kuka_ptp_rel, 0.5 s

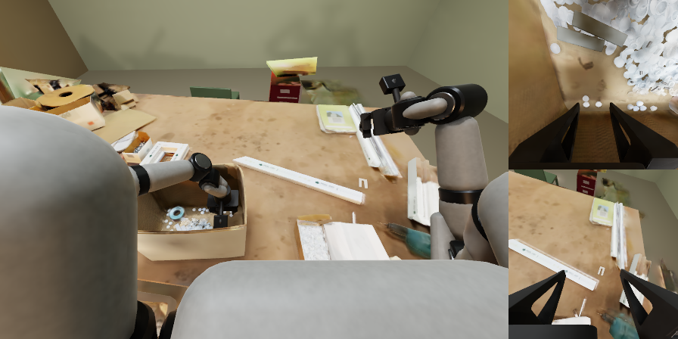R joints -8 30 18 -136 47 89 19, 553 -309 345, 75 -13 -65, 2 -98 21, 89. L joints -42 41 -65 -85 -66 -42 -49, 443 162 44, 3 1 -100, -3 100 1, 49. Torso joints 707. Base. Camera 62 58 659, 70 0 -72, 0 -100 0

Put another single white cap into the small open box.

L: PTP_REL {A1 1.10, A2 -1.49, A3 0.48, A4 1.90, A5 -1.66, A6 0.00, A7 0.95}
L: GRIP(50.3)
